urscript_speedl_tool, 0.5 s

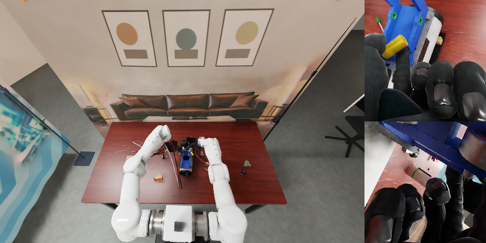R -14 1087 590, -62 15 -77, 62 -51 -59, 22, tips -52 -137 167, -23 -164 159, -30 -151 102, -14 -149 95, -3 -130 70. L -30 1087 568, 79 27 -55, -22 96 16, 21, tips -22 140 199, -8 159 187, -1 133 118, 2 131 100, 14 126 83. Camera 1282, -1 77 63, 100 2 0

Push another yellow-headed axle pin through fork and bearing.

speedl(in_tool([0.001, 0.001, -0.004, 0.01, 0.00, 0.00]), a=5) # right
rq_move(216) # right
set_thumb([0.000, 0.000, 0.000]) # right
set_index([0.000, 0.000, 0.000]) # right
set_middle([0.000, 0.000, 0.000]) # right
set_ring([0.000, 0.000, 0.000]) # right
set_little([0.000, 0.000, 0.000]) # right
speedl(in_tool([0.000, -0.002, 0.001, 0.01, -0.05, 0.02]), a=5) # left
rq_move(190) # left
set_thumb([0.000, 0.000, 0.000]) # left
set_index([0.000, 0.000, 0.000]) # left
set_middle([0.000, 0.000, 0.000]) # left
set_ring([0.000, 0.000, 0.000]) # left
set_little([0.000, 0.000, 0.000]) # left
